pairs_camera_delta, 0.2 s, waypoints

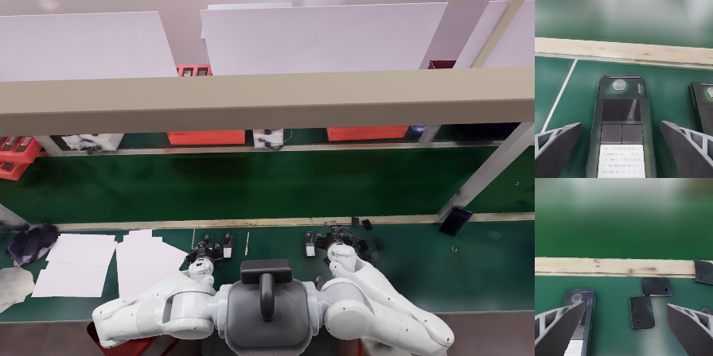R 256 243 1326, -1 -19 98, 100 -4 0, 71. L -264 307 1411, -8 -24 97, 99 -11 5, 69. Camera 1354, -2 -55 -84

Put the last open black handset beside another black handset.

R: position x=+0 y=+0 z=+0 rotation rx=+0.0 ry=-0.1 rz=+0.0 grip=+1 | L: position x=+0 y=-7 z=-9 rotation rx=+0.1 ry=+0.0 rz=+0.0 grip=+3
